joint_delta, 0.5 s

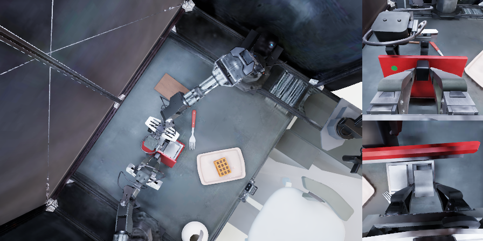R joints -24 25 2 -161 -39 143, 169 39 67, -2 46 -89, 100 2 -1, 53. L joints 34 -17 55 -99 26 116, 126 112 164, 5 -87 -49, -100 -6 1, 22. Camera 81 -21 1182, 4 -6 -100, -83 -55 -1

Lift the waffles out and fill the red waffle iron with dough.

R506499489501505505460 L500499498522495483478
